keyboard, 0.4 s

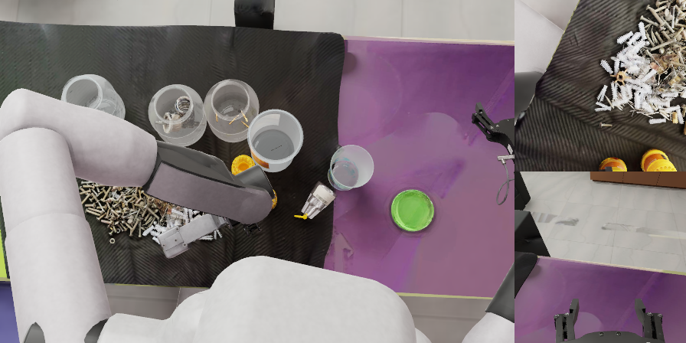R 431 1053 294, -8 56 83, 100 0 9, 70. L -25 1187 118, -1 100 0, -46 0 89, 0. Camera 1270, 0 99 17, 100 0 0

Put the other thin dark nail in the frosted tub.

L> d21 r59 w51 q13 x1
